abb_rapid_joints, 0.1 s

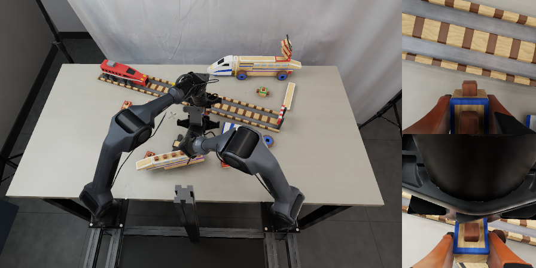R joints 53 123 -66 91 -56 -47, 376 -19 84, 90 -14 -42, -11 -99 9, 31. L joints -42 130 -110 7 57 -36, 422 -24 87, 32 -11 -94, -13 -99 7, 31. Camera -192 -49 903, 50 3 -86, 3 -100 -2
T_ROB_R: MoveAbsJ [52.9,123.4,-65.5,90.9,-55.7,-47.2], vmax, fine, tool0;
T_ROB_R: g_MoveTo 30.9;
T_ROB_L: MoveAbsJ [-42.3,129.9,-110.4,6.9,57.2,-35.9], vmax, fine, tool0;
T_ROB_L: g_MoveTo 31.1;

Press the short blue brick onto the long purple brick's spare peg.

T_ROB_R: MoveAbsJ [52.9,123.5,-65.6,90.7,-55.3,-47.3], vmax, fine, tool0;
T_ROB_R: g_MoveTo 17.1;
T_ROB_L: MoveAbsJ [-42.1,130.2,-110.3,6.8,56.1,-35.8], vmax, fine, tool0;
T_ROB_L: g_MoveTo 17.8;
